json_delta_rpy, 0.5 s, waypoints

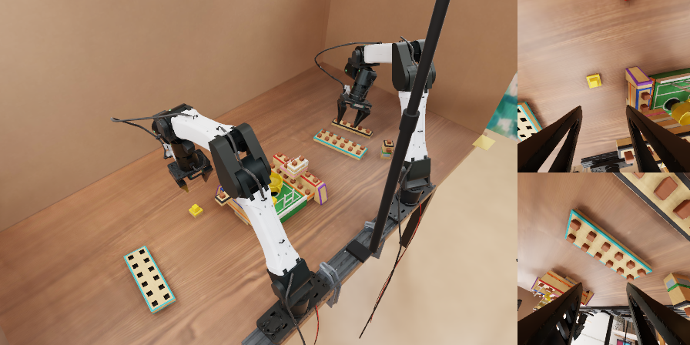R 323 -359 100, -4 39 -92, -70 -67 -25, 59. L 424 226 126, 1 -11 -99, -15 -98 11, 58. Camera -251 601 912, 52 -48 -70, -68 -73 0

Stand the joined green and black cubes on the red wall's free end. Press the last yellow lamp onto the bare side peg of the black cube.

{"right": {"position": {"x": -118.1, "y": -74.4, "z": -4.6}, "rotation": {"roll": -0.6, "pitch": 19.0, "yaw": -1.4}, "grip": 0.63}, "left": {"position": {"x": 4.6, "y": 12.8, "z": -58.8}, "rotation": {"roll": 6.4, "pitch": 0.7, "yaw": 10.6}, "grip": 0.63}}
